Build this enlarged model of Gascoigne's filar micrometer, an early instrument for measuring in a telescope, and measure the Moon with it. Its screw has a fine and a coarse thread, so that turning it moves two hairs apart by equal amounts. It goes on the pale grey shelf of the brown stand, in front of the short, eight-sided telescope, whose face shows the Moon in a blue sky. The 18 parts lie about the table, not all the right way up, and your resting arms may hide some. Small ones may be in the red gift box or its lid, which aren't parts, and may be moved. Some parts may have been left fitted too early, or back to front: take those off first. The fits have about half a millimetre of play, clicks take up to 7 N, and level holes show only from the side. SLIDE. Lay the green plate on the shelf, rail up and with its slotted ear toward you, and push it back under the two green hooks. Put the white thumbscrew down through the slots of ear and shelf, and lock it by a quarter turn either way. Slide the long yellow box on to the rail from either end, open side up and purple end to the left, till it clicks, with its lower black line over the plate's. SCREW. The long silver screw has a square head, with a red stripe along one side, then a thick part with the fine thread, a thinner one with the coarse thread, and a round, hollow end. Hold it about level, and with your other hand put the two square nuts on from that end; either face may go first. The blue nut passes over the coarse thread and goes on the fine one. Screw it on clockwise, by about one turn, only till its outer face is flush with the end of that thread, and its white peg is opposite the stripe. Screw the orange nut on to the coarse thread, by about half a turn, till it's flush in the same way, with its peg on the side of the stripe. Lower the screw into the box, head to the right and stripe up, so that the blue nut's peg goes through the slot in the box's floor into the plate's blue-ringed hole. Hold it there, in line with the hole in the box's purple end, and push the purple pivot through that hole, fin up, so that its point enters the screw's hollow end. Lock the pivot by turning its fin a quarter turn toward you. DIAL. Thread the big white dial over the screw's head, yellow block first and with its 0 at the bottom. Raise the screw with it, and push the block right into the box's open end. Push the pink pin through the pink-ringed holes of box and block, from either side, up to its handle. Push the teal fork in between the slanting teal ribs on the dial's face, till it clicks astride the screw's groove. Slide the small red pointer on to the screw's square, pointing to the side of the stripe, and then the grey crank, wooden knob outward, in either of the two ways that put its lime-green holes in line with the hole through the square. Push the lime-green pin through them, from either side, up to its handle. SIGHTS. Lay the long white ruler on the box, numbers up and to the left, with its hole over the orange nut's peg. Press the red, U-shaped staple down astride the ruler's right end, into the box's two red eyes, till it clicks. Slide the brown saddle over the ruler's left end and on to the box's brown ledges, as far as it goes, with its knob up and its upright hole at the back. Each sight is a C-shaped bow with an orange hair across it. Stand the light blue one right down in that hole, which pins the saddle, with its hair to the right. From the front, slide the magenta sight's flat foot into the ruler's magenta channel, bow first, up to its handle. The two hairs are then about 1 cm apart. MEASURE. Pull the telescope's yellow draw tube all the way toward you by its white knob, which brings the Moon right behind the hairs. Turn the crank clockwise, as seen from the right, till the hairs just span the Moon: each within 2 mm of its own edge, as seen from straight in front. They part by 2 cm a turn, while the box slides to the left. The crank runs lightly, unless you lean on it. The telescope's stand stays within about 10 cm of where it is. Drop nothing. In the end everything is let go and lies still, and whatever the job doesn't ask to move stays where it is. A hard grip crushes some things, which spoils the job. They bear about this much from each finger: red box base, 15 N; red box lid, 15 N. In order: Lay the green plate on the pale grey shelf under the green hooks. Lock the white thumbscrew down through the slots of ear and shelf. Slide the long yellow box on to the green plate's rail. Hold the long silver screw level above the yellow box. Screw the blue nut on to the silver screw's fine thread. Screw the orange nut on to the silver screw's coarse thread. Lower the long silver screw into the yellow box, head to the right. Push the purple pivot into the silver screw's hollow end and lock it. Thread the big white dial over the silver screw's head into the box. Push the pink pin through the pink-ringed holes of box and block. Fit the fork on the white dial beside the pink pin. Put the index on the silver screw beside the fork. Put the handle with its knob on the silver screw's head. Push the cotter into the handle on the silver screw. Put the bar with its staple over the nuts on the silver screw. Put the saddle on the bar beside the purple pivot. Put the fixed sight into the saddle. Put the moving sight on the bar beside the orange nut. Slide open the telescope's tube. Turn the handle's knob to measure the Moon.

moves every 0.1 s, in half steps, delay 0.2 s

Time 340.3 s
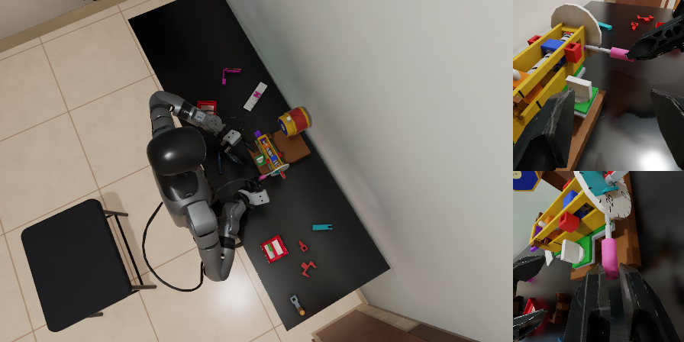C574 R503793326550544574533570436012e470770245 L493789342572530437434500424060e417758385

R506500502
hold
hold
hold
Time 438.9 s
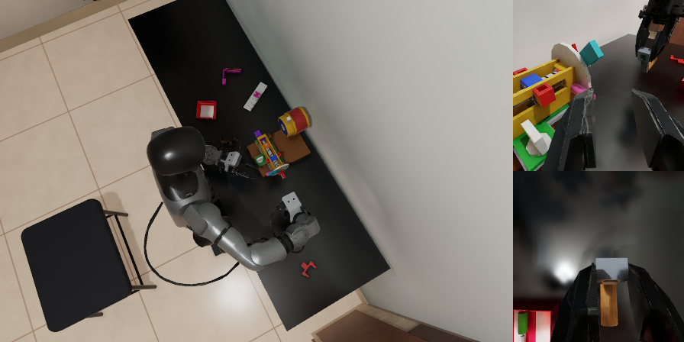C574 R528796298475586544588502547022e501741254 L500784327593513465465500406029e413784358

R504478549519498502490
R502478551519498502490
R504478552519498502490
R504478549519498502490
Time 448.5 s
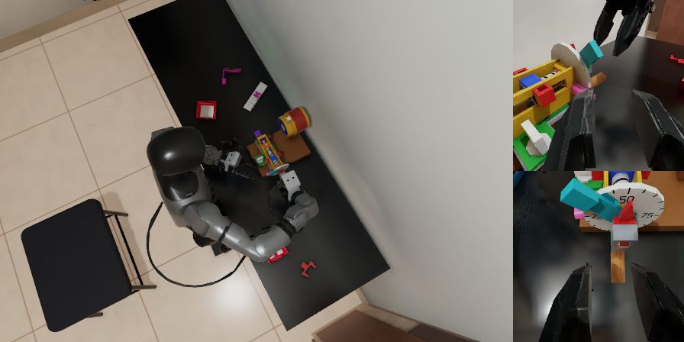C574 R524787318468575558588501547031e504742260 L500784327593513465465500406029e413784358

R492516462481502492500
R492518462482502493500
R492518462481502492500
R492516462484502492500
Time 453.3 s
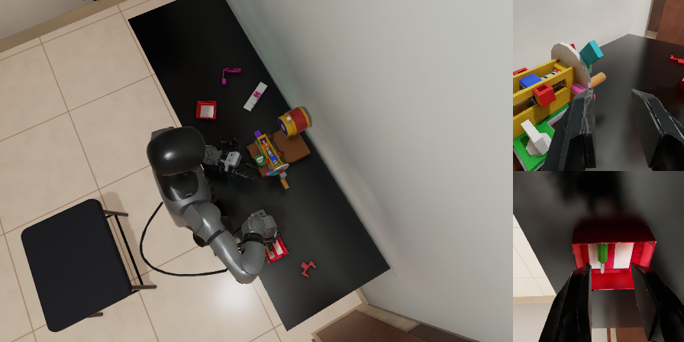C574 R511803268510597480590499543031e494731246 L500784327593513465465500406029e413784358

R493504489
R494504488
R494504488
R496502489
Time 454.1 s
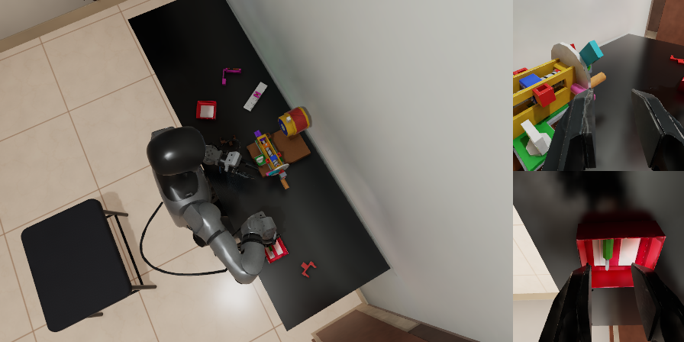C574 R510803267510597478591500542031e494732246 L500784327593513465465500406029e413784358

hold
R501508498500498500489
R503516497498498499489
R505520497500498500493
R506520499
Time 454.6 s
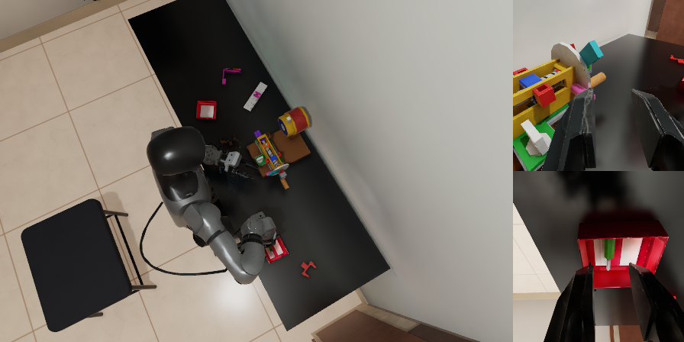C574 R510805266510597477591501542022e494732246 L500784327593513465465500406029e413784358

R504518498
R502514501
R503512500
R503512500
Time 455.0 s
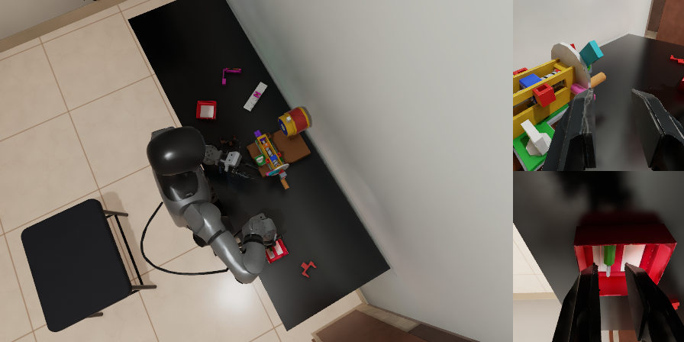C574 R511807265510597477591501542020e494734246 L500784327593513465465500406029e413784358

R503514500
R502514501
R502512501
R502512501
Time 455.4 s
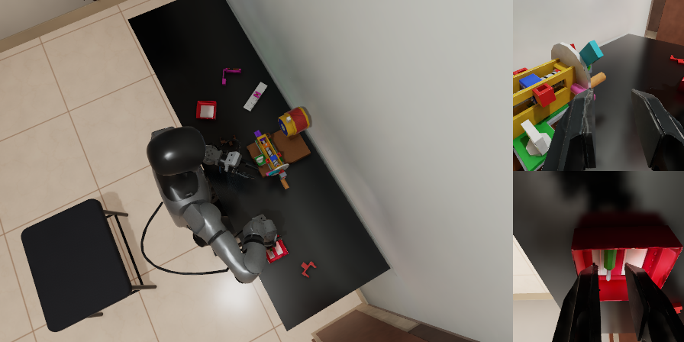C574 R511809265510597477591501542020e494735246 L500784327593513465465500406029e413784358

R503510500
R502510501
R500510500
R500512500
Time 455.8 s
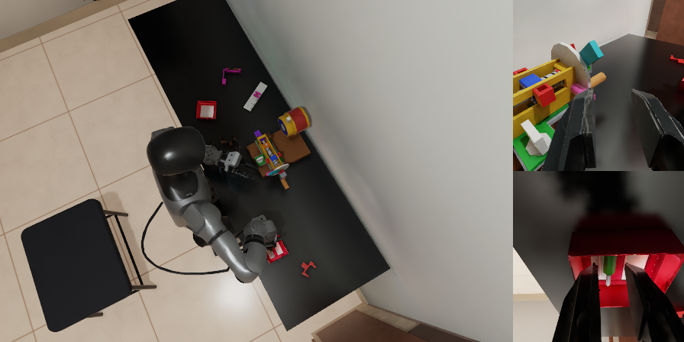C574 R511811264510597477591500542020e495736247 L500784327593513465465500406029e413784358

R501512498
R502512501
R502510501
R502510501
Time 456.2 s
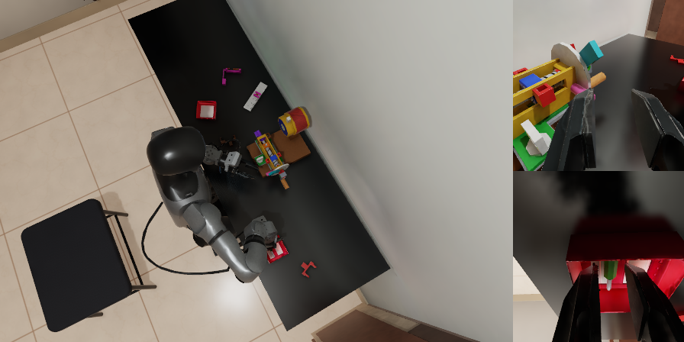C574 R512813264510597477591500543020e495737247 L500784327593513465465500406029e413784358

R502508501
R500506503
hold
hold
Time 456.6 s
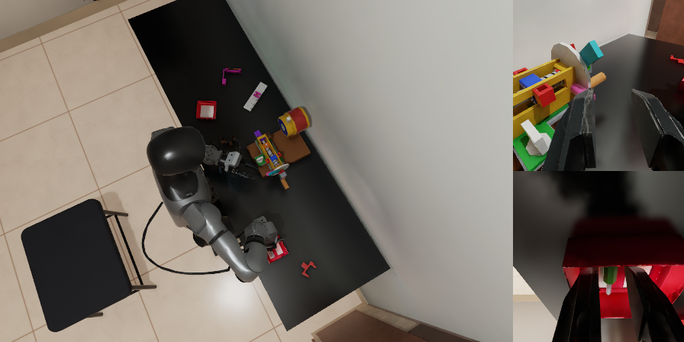C574 R512814264510597477591500543020e495738247 L500784327593513465465500406029e413784358

hold
R499500502501500498480
R499500502501500498480
R499500502500500500490
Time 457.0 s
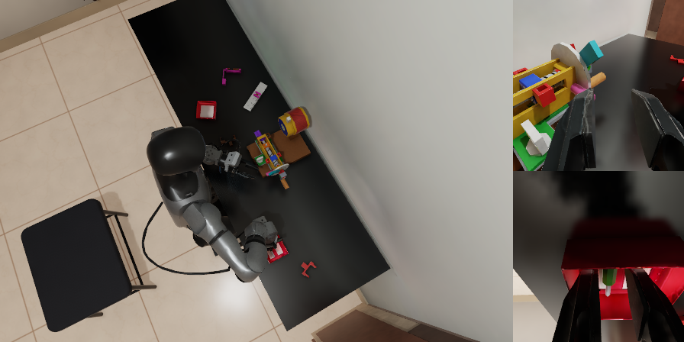C574 R512814264510597478590500543015e495738247 L500784327593513465465500406029e413784358

R497500500500500500491
R497500500500500500491
hold
hold
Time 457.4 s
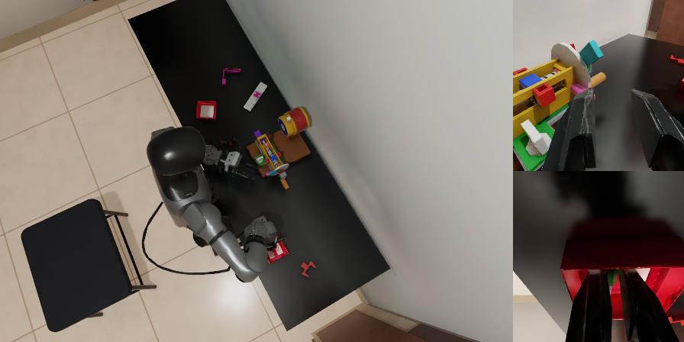C574 R512814264511597478590500543010e495738247 L500784327593513465465500406029e413784358

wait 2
R500488500
R500476500
R502466501
R503464500
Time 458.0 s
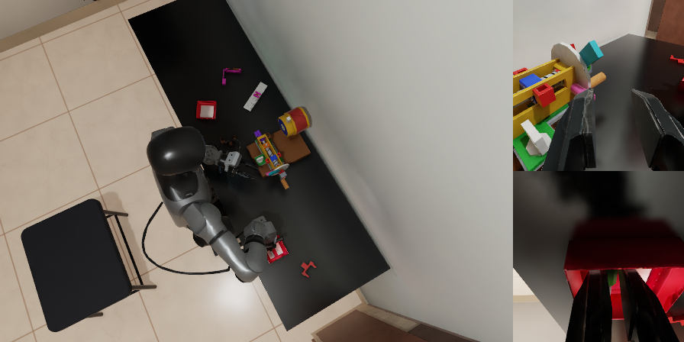C574 R512813264511597478590499543010e495737247 L500784327593513465465500406029e413784358

R500464500
R500474500
R499476507503496500491
R500472510506492499491
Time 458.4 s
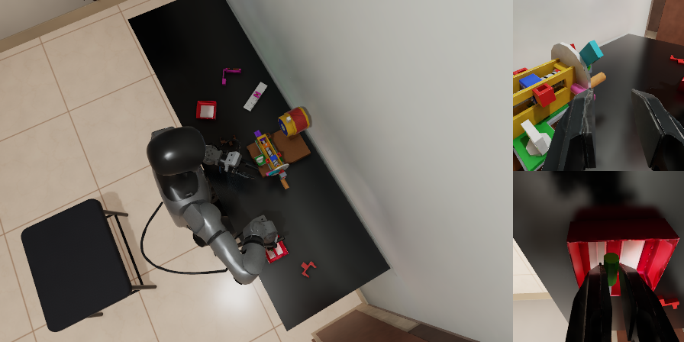C574 R512808264512597478590499543010e493733246 L500784327593513465465500406029e413784358

R501466511507490498491
R500474513506490499491
R501482521510484498491
R502486530512478494491
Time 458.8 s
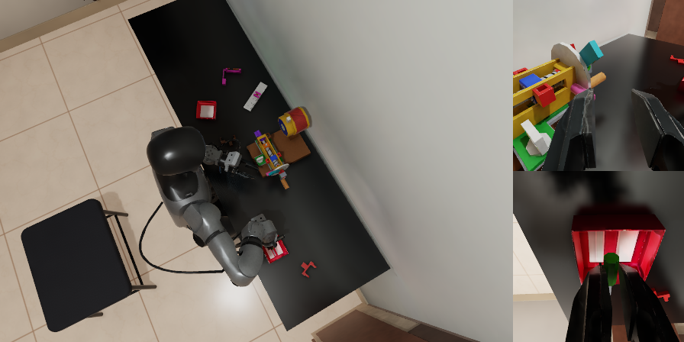C574 R512803266513597481588497547010e491729244 L500784327593513465465500406029e413784358

R506486533513474493491
R505490538515472494491
R507490536516472493491
R504490537516472493491
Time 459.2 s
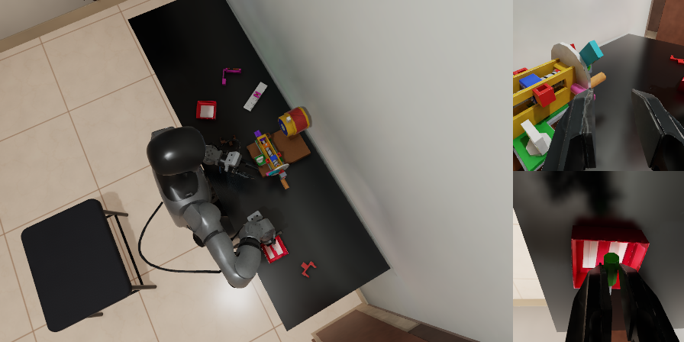C574 R511801270515598489583494556010e489727244 L500784327593513465465500406029e413784358

R504490537516470493491
R502492535515470494491
R502492535515472494491
R502492535515472494491
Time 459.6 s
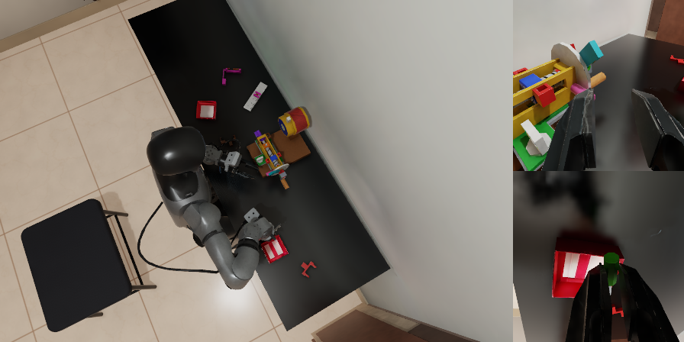C574 R511800277520598503570484569010e488725243 L500784327593513465465500406029e413784358

R503492534515472494491
R502490533515472494491
R502490533516472493491
R502490533516472493491
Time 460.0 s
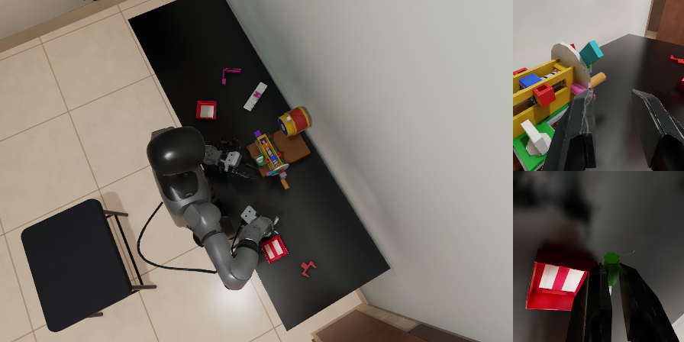C574 R511799282520597514559477577010e487725243 L500784327593513465465500406029e413784358

R503492534515472494491
R503492534515472494491
R503492534515472494491
R501490537516472493491
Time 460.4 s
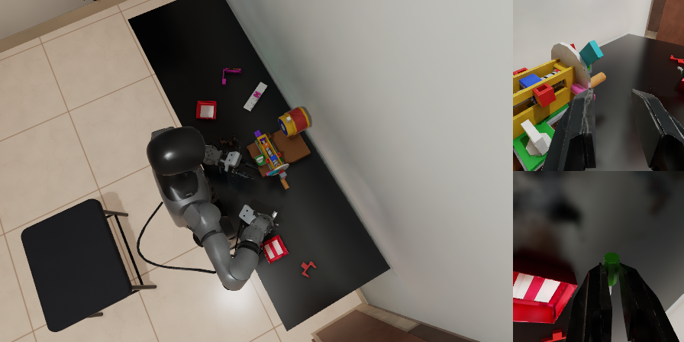C574 R511797288520594526546467583010e486724243 L500784327593513465465500406029e413784358

R501490537515472494491
R501490537516472493491
R502490538516472493491
R502490535516472493491
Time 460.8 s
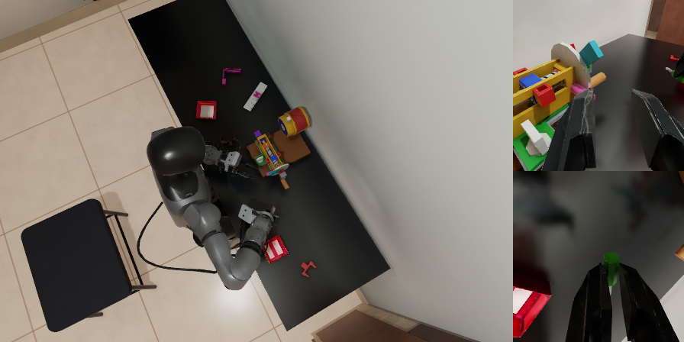C574 R510796294517591538531459586010e487725243 L500784327593513465465500406029e413784358

R504488537517470495491
R504488537515472494491
R501488537515472494491
R502488535516472493491
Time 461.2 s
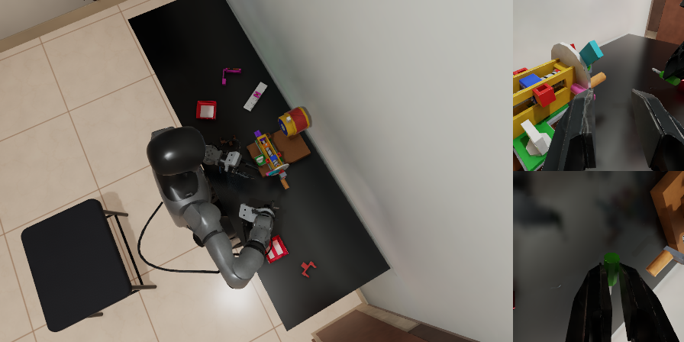C574 R510795300512586549515450585010e489726244 L500784327593513465465500406029e413784358

R502488535518472494491
R504488537518472494491
R503488534516474493491
R505488532515474494491
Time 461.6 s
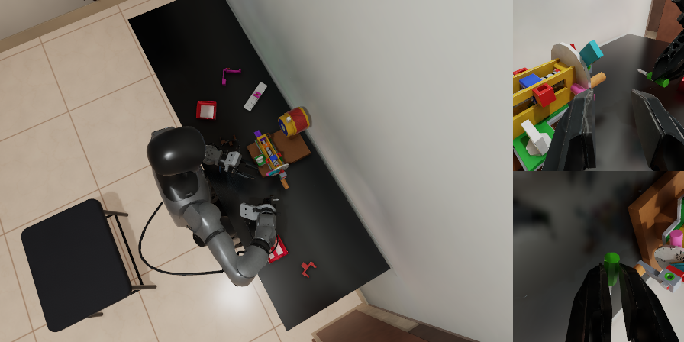C574 R509794306505581558500441581010e492729245 L500784327593513465465500406029e413784358

R504490524511482493491
R504490524509484495491
R505488522511484493491
R505488525512482494491
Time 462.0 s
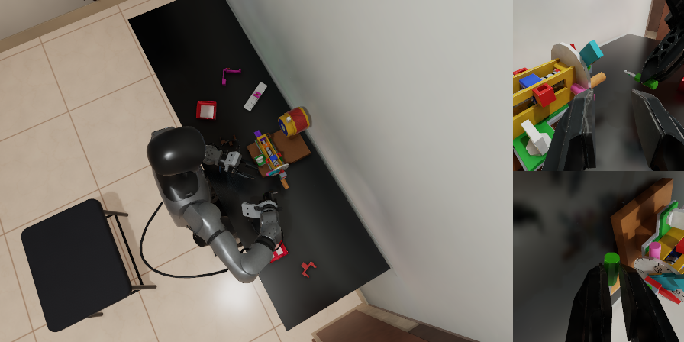C574 R509793310499576565488436576010e494731247 L500784327593513465465500406029e413784358

R505488522511484496491
R505488522511486496491
R505490517508490496491
R509490515505494497491
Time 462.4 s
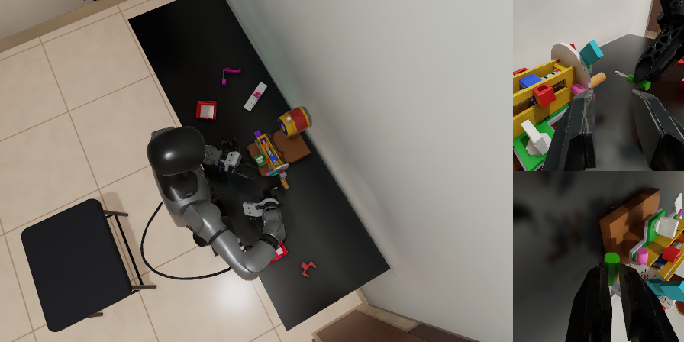C574 R509792314493573568480432570010e496733248 L500784327593513465465500406029e413784358

R510490516505496497491
R509490518505496497491
R509490515505496497491
R510488516505496497491
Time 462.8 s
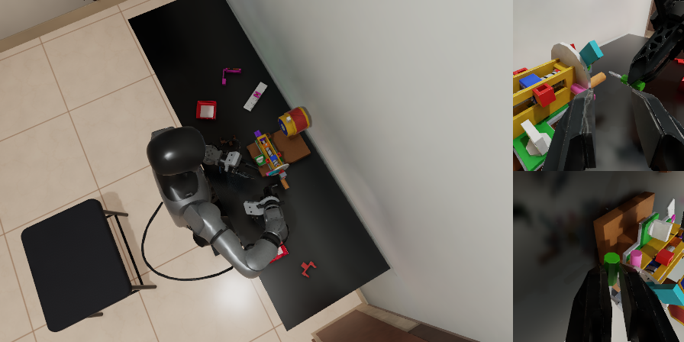C574 R509792316491571570476431568010e497734249 L500784327593513465465500406029e413784358

R510488516505496497491
R510490516505496497491
R509490515505496497491e505512504
R510488516505496497491
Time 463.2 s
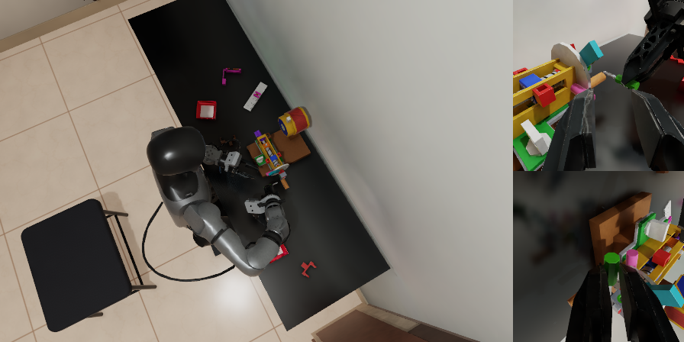C574 R510792317490570570474430566010e498735251 L500784327593513465465500406029e413784358

R510488516505496497491
R511488514505496497491
R510490516505496497491
R510488516505496497491
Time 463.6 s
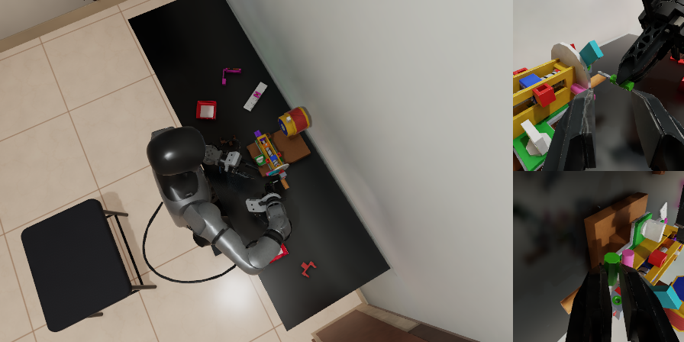C574 R510792319488569571473429565010e499737251 L500784327593513465465500406029e413784358

R509488515505496497491
R508488509
R506488508
R506488508
